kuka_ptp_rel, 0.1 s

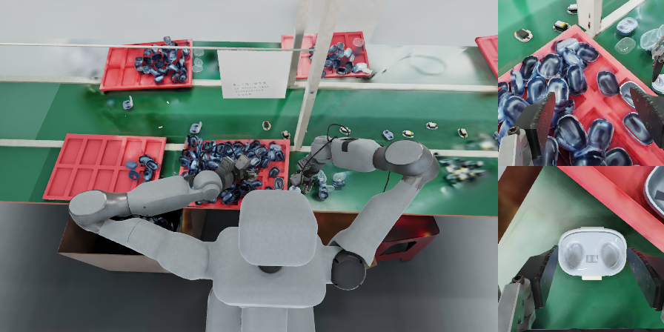R joints -119 -57 59 101 44 4 -48, 388 -146 29, -15 22 -97, 83 56 0, 62. L joints -39 -21 77 -139 -106 25 -32, 421 53 195, 59 -49 -64, -64 -77 0, 64. Camera -140 47 1247, 47 2 -88, 4 -100 0

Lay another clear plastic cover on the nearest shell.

R: GRIP(75.8)
L: GRIP(65.0)
